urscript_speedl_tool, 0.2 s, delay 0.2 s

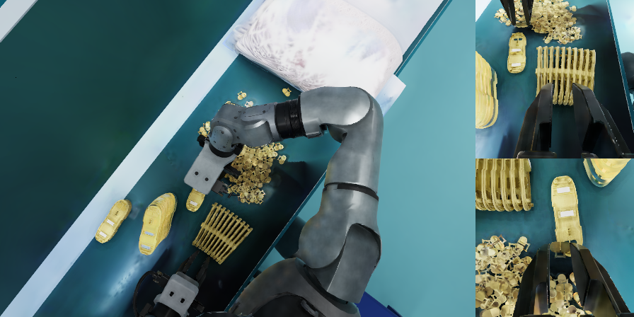R -53 716 57, -23 88 -42, -85 3 53, 18. L -70 687 -106, 46 51 73, 85 0 -53, 17. Camera 759, 0 99 13, 100 0 0

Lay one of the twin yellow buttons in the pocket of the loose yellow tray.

speedl(in_tool([-0.011, 0.002, 0.026, 0.03, -0.02, 0.01]), a=5) # right
rq_move(214) # right
speedl(in_tool([0.000, 0.000, 0.000, 0.00, 0.00, 0.00]), a=5) # left
rq_move(201) # left
